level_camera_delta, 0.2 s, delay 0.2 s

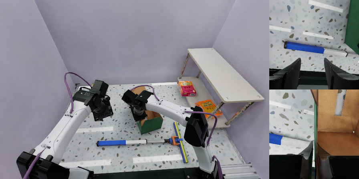R 25 692 384, -6 96 28, 95 -4 32, 3. L -158 599 352, 2 92 38, 94 -14 30, 49. Camera 812, 0 73 69, 100 0 0

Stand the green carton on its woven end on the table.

R495497504502500503497 L500500500500500500501
